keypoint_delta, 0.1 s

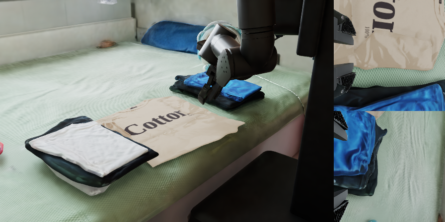R 273 352 1503, -73 58 36, 44 0 90, 82. L 154 463 1233, -26 92 31, 72 -3 70, 33. Camera 527, 0 38 92, 100 1 0

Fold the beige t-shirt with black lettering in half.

L504503506496502491503500497
